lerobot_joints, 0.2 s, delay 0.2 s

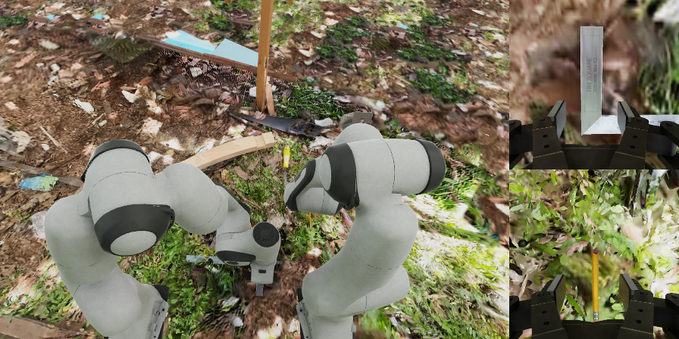R joints 11 12 -6 -161 13 173 -50, 361 -299 57, 0 0 -100, -6 -100 0, 48. L joints -45 16 -23 -151 23 165 49, 124 -93 68, 0 0 -100, 5 100 0, 48. Camera -160 -46 1140, 55 -2 -84, 0 -100 2
{"right_j1.pos": 10.6, "right_j2.pos": 12.1, "right_j3.pos": -6.5, "right_j4.pos": -161.2, "right_j5.pos": 12.7, "right_j6.pos": 173.1, "right_j7.pos": -49.8, "right_grip.pos": 57, "left_j1.pos": -45.2, "left_j2.pos": 16.0, "left_j3.pos": -22.7, "left_j4.pos": -151.1, "left_j5.pos": 22.8, "left_j6.pos": 164.7, "left_j7.pos": 48.8, "left_grip.pos": 57}

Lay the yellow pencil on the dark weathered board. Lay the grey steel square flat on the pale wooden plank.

{"right_j1.pos": 11.1, "right_j2.pos": 14.0, "right_j3.pos": -6.7, "right_j4.pos": -160.2, "right_j5.pos": 12.6, "right_j6.pos": 173.7, "right_j7.pos": -49.4, "right_grip.pos": 28, "left_j1.pos": -46.9, "left_j2.pos": 17.6, "left_j3.pos": -20.9, "left_j4.pos": -150.6, "left_j5.pos": 24.8, "left_j6.pos": 165.8, "left_j7.pos": 47.0, "left_grip.pos": 56}
